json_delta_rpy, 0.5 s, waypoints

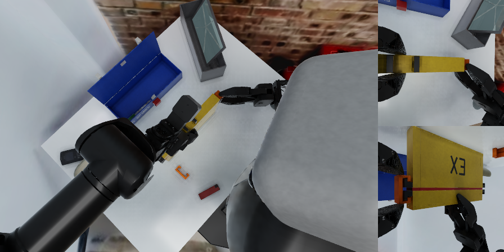R 274 -145 120, 70 71 1, -1 0 100, 50. L 278 2 143, 0 -50 -87, -100 -1 1, 30. Camera 183 100 854, 13 -14 -98, -72 -69 0

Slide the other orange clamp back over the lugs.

{"right": {"position": {"x": 0.3, "y": 0.6, "z": 0.5}, "rotation": {"roll": 0.1, "pitch": 0.0, "yaw": -0.3}, "grip": 0.74}, "left": {"position": {"x": -1.9, "y": 1.1, "z": -1.7}, "rotation": {"roll": 0.0, "pitch": 0.2, "yaw": 0.0}, "grip": 0.56}}
